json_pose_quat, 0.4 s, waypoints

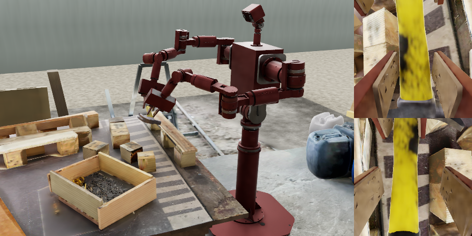R 616 -26 191, 32 41 -86, 94 -4 33, 46. L 615 34 177, 35 -50 -79, -88 11 -46, 27. Base. Camera 1038 1852 830, -28 -90 -34, -95 30 0
{"right": {"position": [0.616, -0.026, 0.191], "rotation": [0.031, -0.671, -0.691, -0.267], "gripper": 0.046}, "left": {"position": [0.615, 0.034, 0.177], "rotation": [0.018, 0.586, -0.744, 0.321], "gripper": 0.027}, "base": [0.000, 0.000, 0.000]}

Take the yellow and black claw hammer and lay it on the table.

{"right": {"position": [0.597, -0.047, 0.241], "rotation": [0.028, -0.674, -0.691, -0.261], "gripper": 0.045}, "left": {"rotation": [0.017, 0.586, -0.742, 0.324], "gripper": 0.000}}
